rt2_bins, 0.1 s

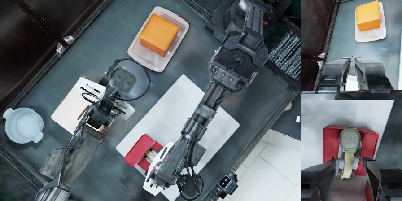R -88 97 69, -1 8 -100, -15 99 8, 32. L 173 -9 214, 37 -58 -72, -92 -17 -35, 2. Camera 11 13 848, 7 -7 -100, -76 -65 0

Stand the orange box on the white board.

0 128 129 128 128 128 128 114 128 128 128 128 128 128 246
